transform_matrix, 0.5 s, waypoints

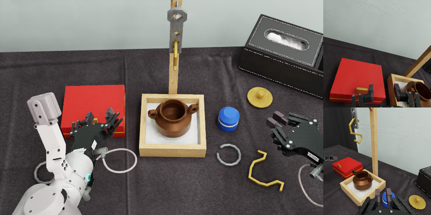R 498 -198 190, 73 67 -14, 68 -73 0, 13. L 543 145 128, 93 -15 -33, -2 -92 38, 41. Camera 89 13 838, 56 0 -83, 1 -100 0
right matrix: 0.103 0.679 0.727 0.498 0.096 -0.734 0.672 -0.198 0.990 0.001 -0.141 0.190; gripper: 0.013
left matrix: 0.361 -0.017 0.932 0.543 0.349 -0.925 -0.152 0.145 0.865 0.380 -0.328 0.128; gripper: 0.041

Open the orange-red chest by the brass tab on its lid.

right matrix: 0.103 0.679 0.727 0.498 0.096 -0.734 0.672 -0.198 0.990 0.001 -0.141 0.189
left matrix: 0.170 0.039 0.985 0.531 0.011 -0.999 0.038 0.172 0.985 0.005 -0.170 0.073; gripper: 0.042
